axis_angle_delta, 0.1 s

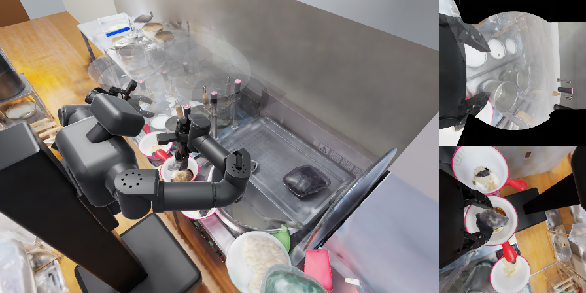R 265 17 142, -26 9 -96, 31 95 0, 63. L 373 429 144, 75 -32 -57, -40 -92 -1, 108. Camera -37 -647 1078, 42 51 -76, 77 -64 0

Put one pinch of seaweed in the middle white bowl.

right position: -0.1 0.1 -0.5; rotation: 0.90 0.36 -0.23 0.2; gripper: 6.2
